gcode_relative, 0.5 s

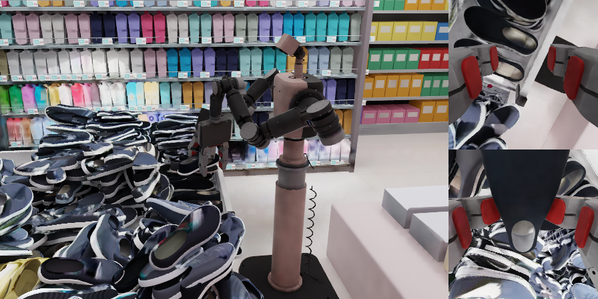R 469 -43 286, 33 19 -93, -61 79 -6, 41. L 404 97 299, 3 -24 -97, -92 -38 6, 85. Camera 525 1774 1015, -10 -93 -34, -99 10 0

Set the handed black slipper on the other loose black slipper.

T1 G91 G1 X10.0 Y-4.2 Z-10.8 A2.4 B0.9 C-14.6 S2.1
T2 G91 G1 X4.8 Y4.4 Z-9.6 A0.2 B2.0 C6.9 S86.3
